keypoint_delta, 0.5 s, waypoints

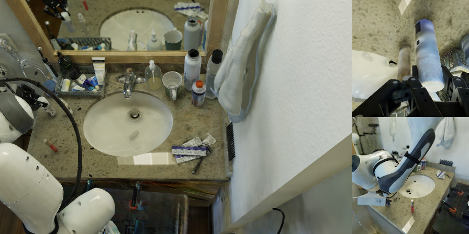R -587 1069 631, 48 85 24, -48 2 88, 35. Camera 1186, 0 89 46, 100 1 0

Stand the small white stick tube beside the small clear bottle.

R494511503481502534515499473
